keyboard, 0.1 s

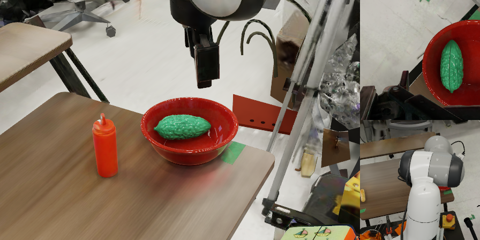R 29 411 756, 4 95 32, 19 30 -93, 88. Camera 556, 0 56 83, 100 0 0

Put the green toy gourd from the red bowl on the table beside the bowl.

> a5 f11 s8 q1 j1
